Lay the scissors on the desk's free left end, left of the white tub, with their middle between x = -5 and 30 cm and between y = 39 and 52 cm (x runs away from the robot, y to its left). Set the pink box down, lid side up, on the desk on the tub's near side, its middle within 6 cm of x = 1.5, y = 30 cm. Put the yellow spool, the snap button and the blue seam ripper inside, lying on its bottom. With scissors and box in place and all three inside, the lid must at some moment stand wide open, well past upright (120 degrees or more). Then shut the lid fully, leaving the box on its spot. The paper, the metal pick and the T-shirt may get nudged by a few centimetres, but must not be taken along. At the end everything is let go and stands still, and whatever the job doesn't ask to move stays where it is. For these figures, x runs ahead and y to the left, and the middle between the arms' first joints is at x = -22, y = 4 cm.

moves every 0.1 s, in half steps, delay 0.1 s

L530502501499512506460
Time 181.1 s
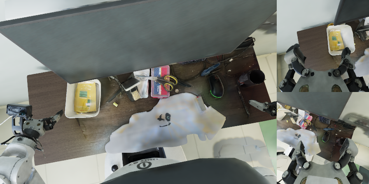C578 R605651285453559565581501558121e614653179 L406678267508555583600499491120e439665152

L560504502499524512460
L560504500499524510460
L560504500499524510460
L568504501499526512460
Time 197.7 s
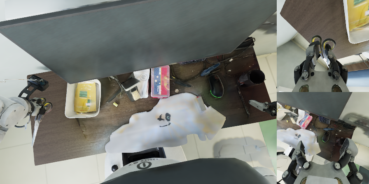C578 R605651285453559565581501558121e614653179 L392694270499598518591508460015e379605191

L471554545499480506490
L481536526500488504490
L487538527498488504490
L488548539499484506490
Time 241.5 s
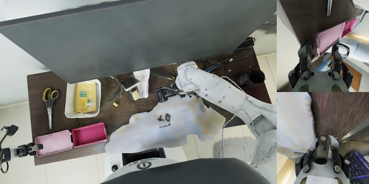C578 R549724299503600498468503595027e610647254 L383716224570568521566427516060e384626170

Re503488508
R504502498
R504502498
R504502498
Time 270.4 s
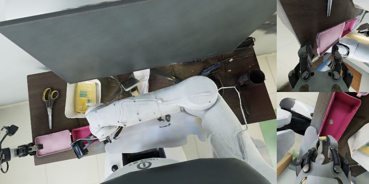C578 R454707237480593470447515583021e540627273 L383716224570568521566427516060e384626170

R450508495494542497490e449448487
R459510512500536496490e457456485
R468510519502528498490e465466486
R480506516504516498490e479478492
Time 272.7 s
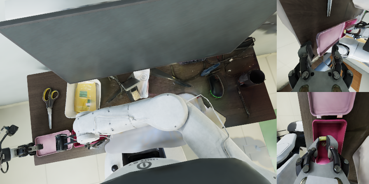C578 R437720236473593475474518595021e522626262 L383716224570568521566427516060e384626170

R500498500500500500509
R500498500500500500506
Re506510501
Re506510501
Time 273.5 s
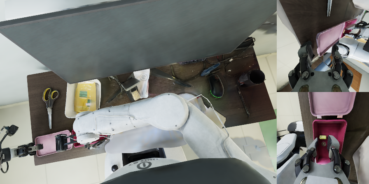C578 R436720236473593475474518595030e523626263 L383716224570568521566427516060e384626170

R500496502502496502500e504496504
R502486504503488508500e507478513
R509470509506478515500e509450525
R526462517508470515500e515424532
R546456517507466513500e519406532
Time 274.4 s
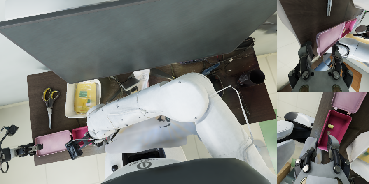C578 R453706236470588464439511579030e530598270 L383716224570568521566427516060e384626170

R599458512492488495500e529402493
R579466512494494495500e523424490
R549478509e515454492
R521490508e506480497
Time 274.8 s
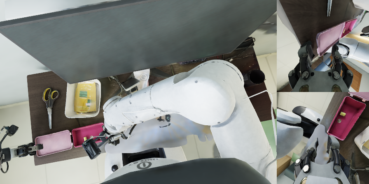C578 R467699237474587458435516574030e534584269 L383716224570568521566427516060e384626170

R508498505
R502500502
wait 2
R518502522502502498500e510494503
R563508569506504497500e537480512
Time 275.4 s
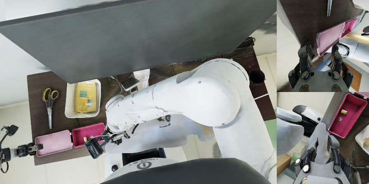C578 R470699238474587458435516574030e538580270 L383716224570568521566427516060e384626170

R626510620511508493500e576464520
R682506640511514491500e608450521
R713494619503518492500e629446512
R718484573495520493500e637452500
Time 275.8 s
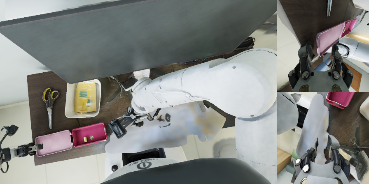C578 R502699262475590464441515579030e554574272 L383716224570568521566427516060e384626170

R690478526488520497500e630462492
R644478489486516501500e606474485
R584484483490512501500e568484487
R533492489496506502500e529494493
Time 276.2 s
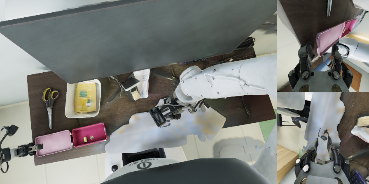C578 R532696263472587460450522584030e574568271 L383716224570568521566427516060e384626170

R506498499
hold
hold
hold
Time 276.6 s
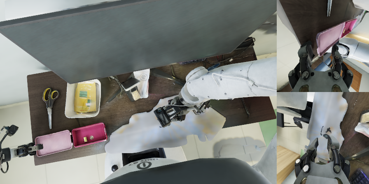C578 R532695263471587460450522584030e577567271 L383716224570568521566427516060e384626170

R512508523506502499500e504502500
R544530583522508498500e520510504
R593552653541514496500e538520506
R653562693553516492500e553528508
R702556698558512486500e562534504
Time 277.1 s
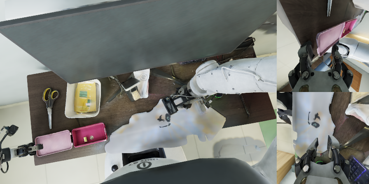C578 R545702284470594481455504589030e582570271 L383716224570568521566427516060e384626170

R735544672556508480500e564536501
R734530627547502477500e557534498
R699516577533498477500e545528497
R631508540518498484500e528518497
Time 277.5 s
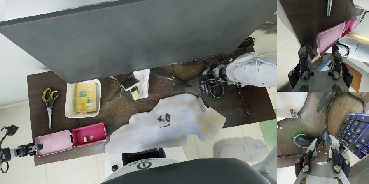C578 R592709318484597520455474585030e593576271 L383716224570568521566427516060e384626170

R555504514507500495500e512508499
R512502503
hold
hold
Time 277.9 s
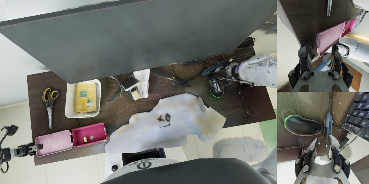C578 R599709319486596523454473585030e596578271 L383716224570568521566427516060e384626170

hold
R498518516502498500500e499520510
R491554549506494503500e499564526
R485582569508494505500e500598534
R488574553506496505500e501588526
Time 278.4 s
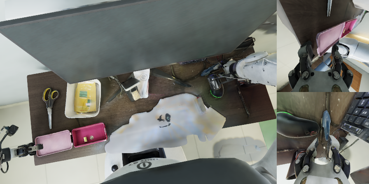C578 R599715326485595526452470583030e596584274 L383716224570568521566427516060e384626170

R496540522e501546512
R497512506
R496502502
R496502500
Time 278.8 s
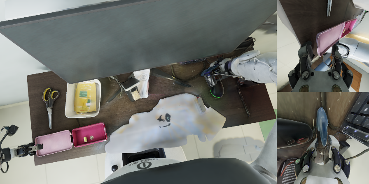C578 R598722331483595527452468582030e596593276 L383716224570568521566427516060e384626170

R496502500
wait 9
R498504500
R498506502
R498506500
R500500500
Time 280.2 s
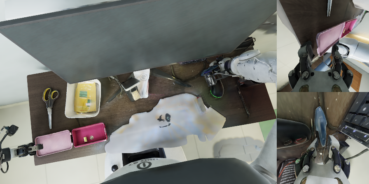C578 R597722332483595527452468581030e596594277 L383716224570568521566427516060e384626170

R500500500
hold
hold
hold
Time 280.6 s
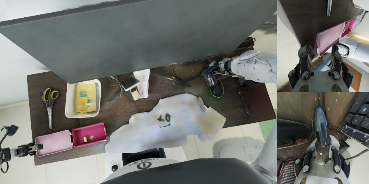C578 R598722331483595527452468582030e596594277 L383716224570568521566427516060e384626170

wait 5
R500500500500500500495
R500502500502500500495
R500502502502500500492
R502502502500500500492
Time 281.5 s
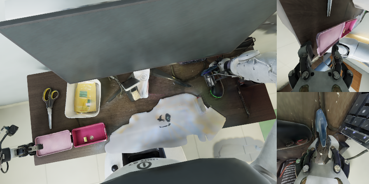C578 R597722331483595527452468581024e596594277 L383716224570568521566427516060e384626170

R502502500500500500492
R502502502500500500492
R500502500500500500495
R500502500500500500495
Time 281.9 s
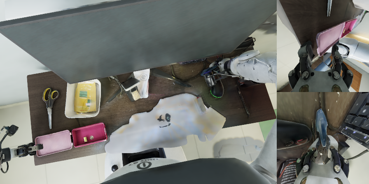C578 R597722331483595527452468581021e596594277 L383716224570568521566427516060e384626170

R500502500500500500506
R504496498500502500500e504496496
R515482492500508500500e517480488
R526460481500514500500e533460475
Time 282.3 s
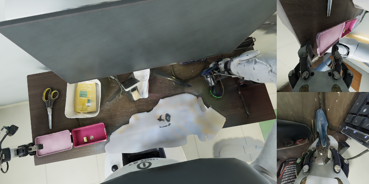C578 R598722330484595527453468583021e598591275 L383716224570568521566427516060e384626170

R531442471500518502500e546442461
R522434460499520506500e556436448
R505434450499520512500e563438434
R482436442498518516500e566444425
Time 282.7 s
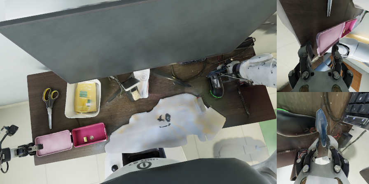C578 R603711322484595528466468588021e607582266 L383716224570568521566427516060e384626170

R460438439498514518500e565454420
R438442441498510520500e561468420
R425448448500506520500e554482425
R424454458502500520500e545492436
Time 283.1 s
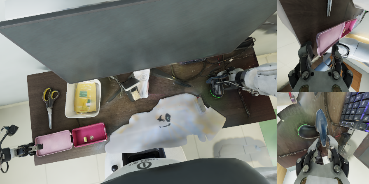C578 R593701309475593527477467591021e618575252 L383716224570568521566427516060e384626170

R435464467502498516500e533498451
R460476482501500510500e521500470
R483488492e509500487
R496494500
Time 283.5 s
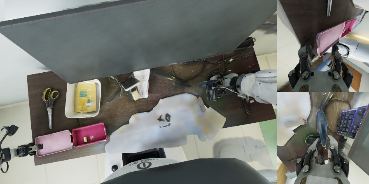C578 R585696305468591528479465591021e624575245 L383716224570568521566427516060e384626170

hold
hold
hold
hold
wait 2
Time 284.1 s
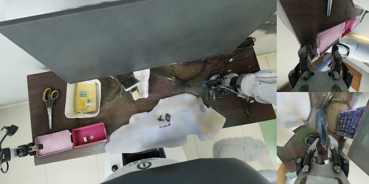C578 R584696305468591528479465591021e624574245 L383716224570568521566427516060e384626170

R495496506e496496504
R480488516502500498500e484488514
R454476531506500497500e469478527
R422468536506498497500e451472541
R390470529e434470553
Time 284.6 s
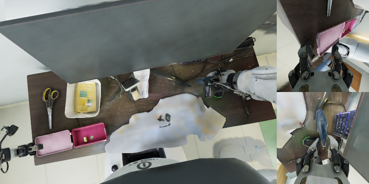C578 R576692310470590531480462591021e617571250 L383716224570568521566427516060e384626170

R362478512e417474562
R337492481494492497500e404480568
R319508443488488499500e392492571
R311522404482486500500e384504568
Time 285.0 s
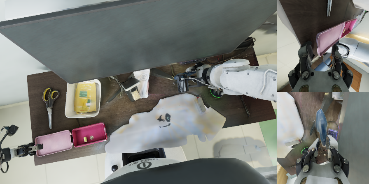C578 R551688310470591529479464591021e603567260 L383716224570568521566427516060e384626170

R319536362474486497500e383518564
R337538332468484495500e383528556
R361534312466484494500e391534545
R391526312469484493500e402538534
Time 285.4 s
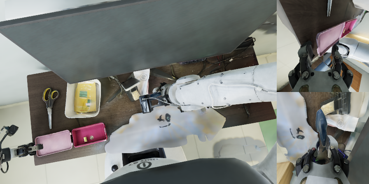C578 R514695279472596507471484594021e579570272 L383716224570568521566427516060e384626170

R424518325473486493500e419536524
R448508362478488496500e440530516
R473504413484492496500e463520508
R488502465494496499500e483510504
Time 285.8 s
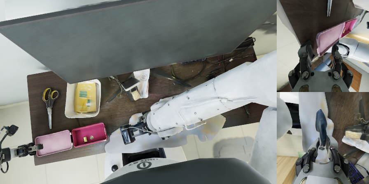C578 R504698252476597490464501593021e566575276 L383716224570568521566427516060e384626170

R495500489
R496500496
R496500498
hold
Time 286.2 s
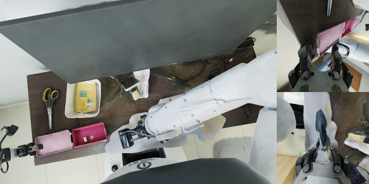C578 R503698251476597490463501593021e564577276 L383716224570568521566427516060e384626170

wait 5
R492504503502500498500e494506501
R470514515506498499500e475522507
R437526524512494497500e450544513
R405536526518494498500e428568513
R372536513518496502500e413586509
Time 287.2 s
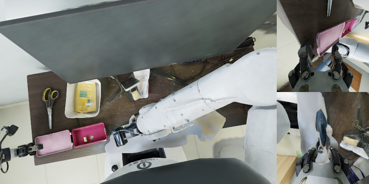C578 R495701255478598496461495592021e558583277 L383716224570568521566427516060e384626170

R354532493516500504500e406600498
R344524474511506507500e405606484
R348514454505512507500e410606472
R367504444499518506500e421596464
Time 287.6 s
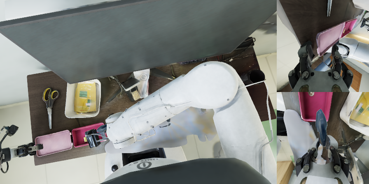C578 R463707254476597510464482592021e539603275 L383716224570568521566427516060e384626170

R390498438493518505500e434580459
R421498447492516501500e452560463
R455498465494512501500e470538475
R482498484e489516491
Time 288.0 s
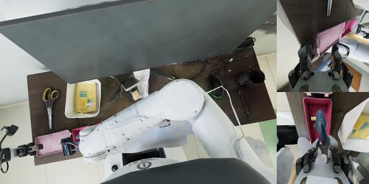C578 R446706244475596509475485596021e528615269 L383716224570568521566427516060e384626170

hold
hold
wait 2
R495520506504500496500e491520489
R490558515513502489500e477562465
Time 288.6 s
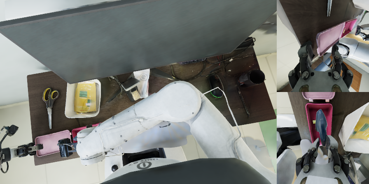C578 R446707244475596509476484596021e527618268 L383716224570568521566427516060e384626170

R493588511518504482500e468592444
R502580500514506483500e474580445
R503542490505504492500e487540470
R503514494
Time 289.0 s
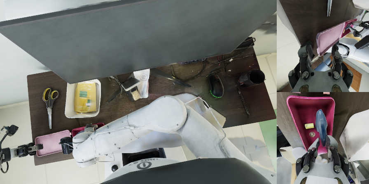C578 R444719246484597520476476594021e522630260 L383716224570568521566427516060e384626170

hold
hold
hold
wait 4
R500498500500500500514
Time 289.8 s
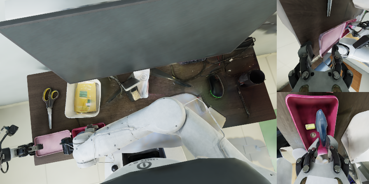C578 R445720246485597521476476594021e522632259 L383716224570568521566427516060e384626170

R500498500500500500508
hold
hold
hold
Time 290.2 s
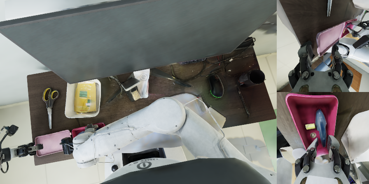C578 R445720246485597521476476594030e522631260 L383716224570568521566427516060e384626170

hold
R504476498e505490509
R513434493e513474526
R513422493e517470528
R504452498e510482517
R502486502
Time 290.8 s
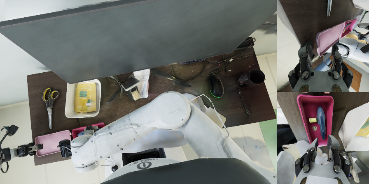C578 R447709244485597520476476594030e524628263 L383716224570568521566427516060e384626170

hold
hold
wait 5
R510502503496498500500e511502509
R536508506486498501500e543508531
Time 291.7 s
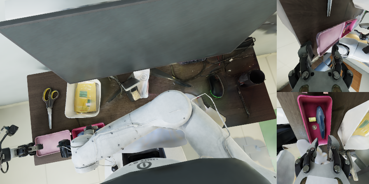C578 R447709245485597520476477594029e526628264 L383716224570568521566427516060e384626170

R568510507476498503500e581512553
R590504505469496507500e612514560
R593494498469496509500e623510555
R581484492475500509500e611506538
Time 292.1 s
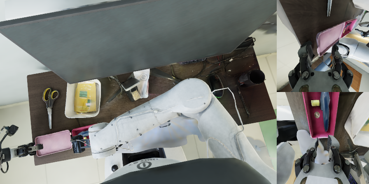C578 R461710245481598503474492596029e541629273 L383716224570568521566427516060e384626170

R553484492483500506500e574502522
R523492494492498503500e533500508
R502498496
R500500498
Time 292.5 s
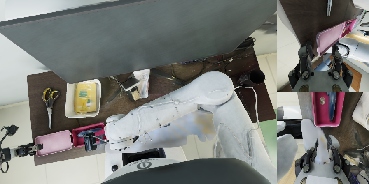C578 R470708245478597494474500596029e554630277 L383716224570568521566427516060e384626170

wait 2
R496524496e492508495
R491570491e481524486
R495586487e478530484
R503554488e487518489
